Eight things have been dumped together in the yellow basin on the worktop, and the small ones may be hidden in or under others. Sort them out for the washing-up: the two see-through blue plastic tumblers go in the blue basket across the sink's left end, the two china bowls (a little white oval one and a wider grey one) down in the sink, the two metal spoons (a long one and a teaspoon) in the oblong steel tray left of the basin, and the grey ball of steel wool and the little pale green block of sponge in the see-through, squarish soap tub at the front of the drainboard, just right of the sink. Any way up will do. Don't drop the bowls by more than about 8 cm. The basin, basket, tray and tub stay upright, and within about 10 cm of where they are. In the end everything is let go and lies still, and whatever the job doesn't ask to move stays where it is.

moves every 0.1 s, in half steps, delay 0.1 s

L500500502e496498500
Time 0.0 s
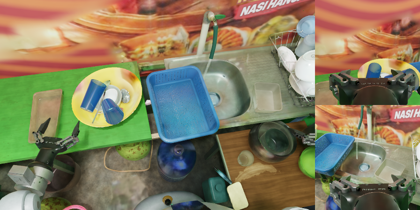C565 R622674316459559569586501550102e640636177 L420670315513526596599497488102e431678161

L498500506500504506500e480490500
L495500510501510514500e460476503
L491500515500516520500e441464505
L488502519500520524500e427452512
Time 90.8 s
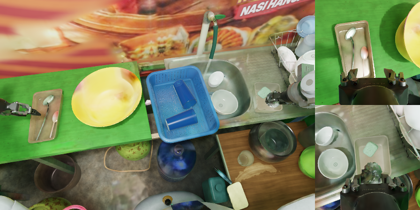C565 R623705349507595530598499482050e641573264 L378689325528595515596472495069e410569260

R519544532
R516550523e492524544
R509556513e491524539
R505556506
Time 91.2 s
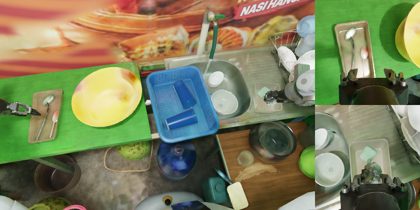C565 R626714355507595530598499481050e641578271 L378689325528595515596472495069e410569260

R500546502
R500536500
R500516502502500500516
R500504502502500500516
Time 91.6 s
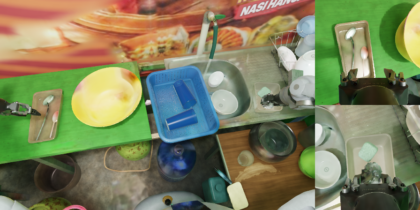C565 R626722355507595530598498481052e640582276 L378689325528595515596472495069e410569260

R500500502500500500512
hold
hold
hold
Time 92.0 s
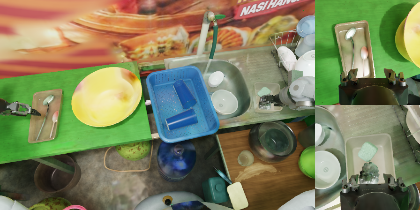C565 R626722355507595530598498481065e640582276 L378689325528595515596472495069e410569260

hold
R498458496
R497416490
R495392492
R495394486
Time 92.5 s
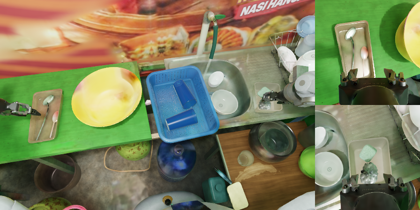C565 R626712354507595530598499481065e640577270 L378689325528595515596472495069e410569260

R494396479502500500505
R494396477502500500505e471430441
R495438484e475452468
R502478494
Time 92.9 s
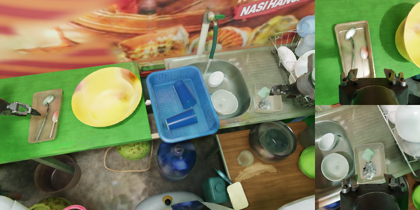C565 R624692351507595531598499481068e638566259 L378689325528595515596472495069e410569260

R501504492
R500502496
hold
hold
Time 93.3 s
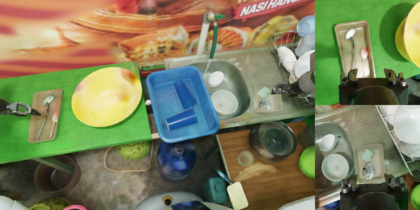C565 R625691350507595531598499481069e637564258 L378689325528595515596472495069e410569260

hold
hold
hold
hold
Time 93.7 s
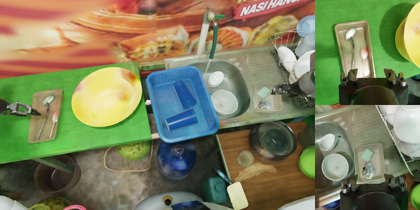C565 R625691350507595531598499481069e637564258 L378689325528595515596472495069e410569260

hold
hold
hold
hold
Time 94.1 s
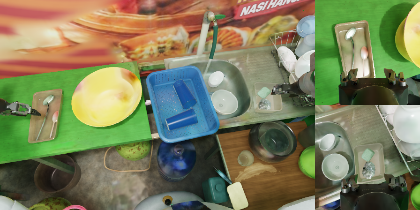C565 R625691350507595531598499481069e637564258 L378689325528595515596472495069e410569260

hold
hold
hold
hold
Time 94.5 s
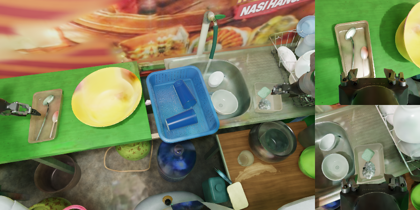C565 R625691350507595531598499481069e637564258 L378689325528595515596472495069e410569260

done
